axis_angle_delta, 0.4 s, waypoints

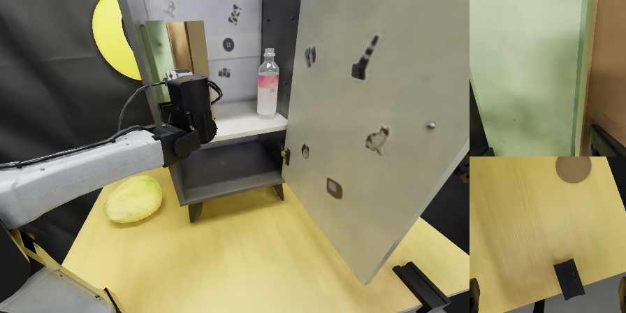R 269 -348 314, 47 2 -88, 3 -100 -1, 98. L 407 245 412, 79 61 0, 61 -79 -1, 57. Camera -77 15 581, 82 13 -56, 13 -99 -5

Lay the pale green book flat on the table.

right position: 0.0 0.0 0.0
left position: -0.9 -0.2 0.0; rotation: 0.02 0.04 -1.00 8.2; gripper: 0.5
